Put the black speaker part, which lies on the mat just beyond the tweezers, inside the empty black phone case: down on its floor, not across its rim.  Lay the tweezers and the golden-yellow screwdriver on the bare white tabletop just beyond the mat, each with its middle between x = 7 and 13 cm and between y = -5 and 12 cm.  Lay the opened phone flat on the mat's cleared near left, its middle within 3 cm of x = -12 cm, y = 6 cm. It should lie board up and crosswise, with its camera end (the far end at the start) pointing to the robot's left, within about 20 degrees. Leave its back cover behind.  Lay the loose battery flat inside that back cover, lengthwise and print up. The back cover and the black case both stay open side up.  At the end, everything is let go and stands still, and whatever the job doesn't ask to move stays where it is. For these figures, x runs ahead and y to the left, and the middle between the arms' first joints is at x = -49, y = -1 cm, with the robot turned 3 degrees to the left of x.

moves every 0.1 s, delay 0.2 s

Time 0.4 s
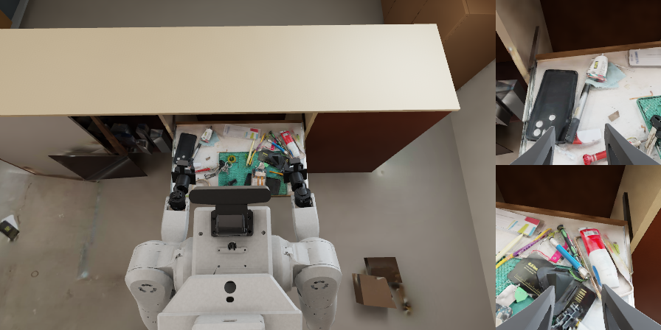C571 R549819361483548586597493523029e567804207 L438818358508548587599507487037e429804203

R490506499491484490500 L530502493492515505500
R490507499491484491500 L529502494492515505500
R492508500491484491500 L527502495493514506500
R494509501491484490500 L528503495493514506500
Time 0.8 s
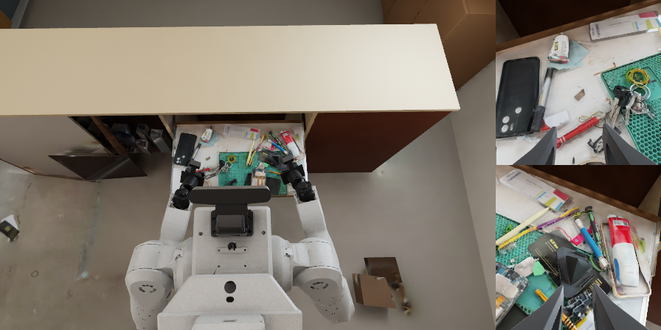C571 R543822360470562573588488546024e585802216 L449822354521561576593510465038e416804207

R493509501491484490500 L528504494492514506500
R495508502491485490500 L527505495492515506500
R497508502492485491500 L526506495493515505500
R501503504496491494500 L514502500496508503500e569517496
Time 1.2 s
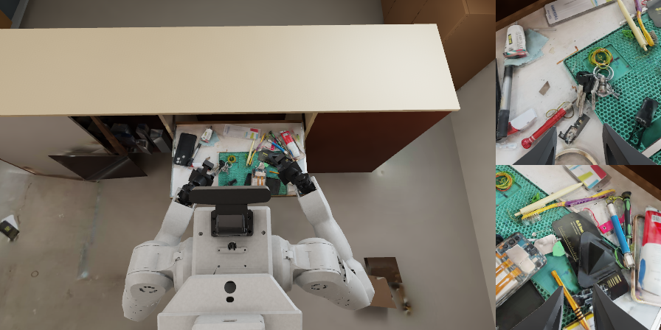C571 R539827358463575554573488567024e601798228 L462824350532572562583511445038e409805215

R502504505496491493500 L522505496493507503500e585519495
R496509502493487492500 L534511490489512503500e573517505
R494514499490484492500 L538515489487515505500e555514516
R504508508492485491500 L538517492487517505500e533511526
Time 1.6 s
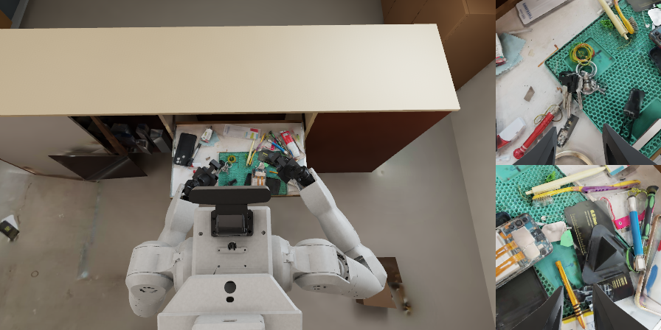C571 R537831357462582542562489578024e611793240 L465826349533577555576513436038e416808218

R505507510493485490500 L535515496489517505500e514509531
R502503508496490493500e514485534 L520507502495510503500
R502504506496491494500e510487531 L509507503498507502500
R503505506496491495500 L507513499496507503500e507502510
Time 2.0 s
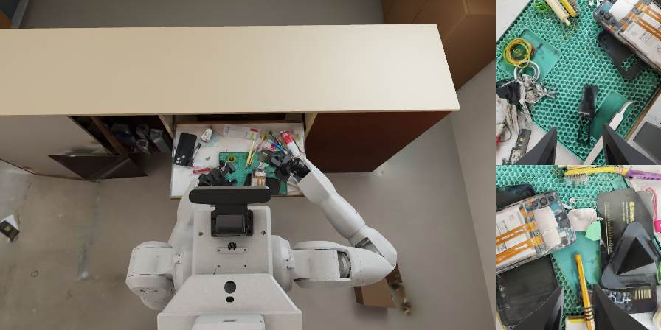C571 R535836356464591522542495590024e620786257 L479834345538587531559503419038e428812225

R503505505496492495500 L508512499496508503500e513503510
R502501508498494496500 L511507502497506501500
R501501507499496497500 L510504501498504499500
R501503505500497498500 L503504503e524501498
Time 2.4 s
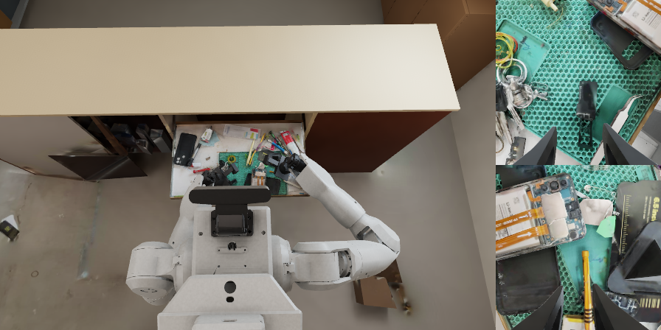C571 R536839355468594512533499594024e622783265 L479840344536590524553501415038e429813229

R500505503 L502506502500502500500e532501492
R500506501499498499500 L507506499
R499507500 L512506496499503499500
R499505502500498499500e495505502 L506506498e520499496
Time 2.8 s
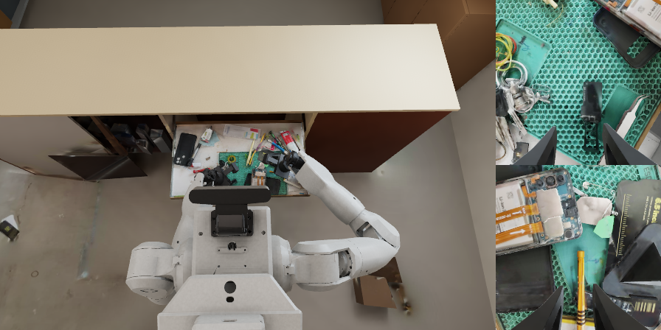C571 R536842356470595509529500596024e622782268 L480842345536591522551501414038e436813229

R499502502 L501503501e522499496
R497501501 L504499501
R496499501 L508498499
R496499500 L504498499
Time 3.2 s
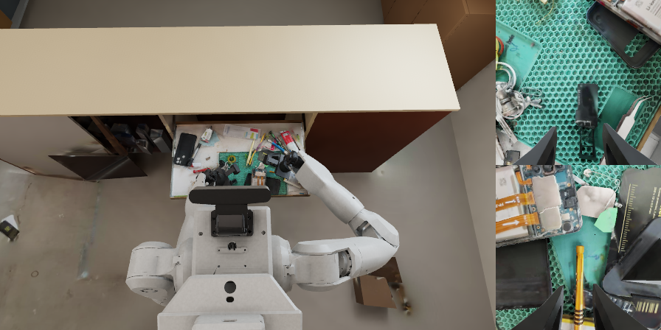C571 R538843357471595508528500596024e621782269 L480844345535591521550501413038e441813228

R497499501 L503498500
R497499501 L502499500
R497499501 L502499500
R498499500
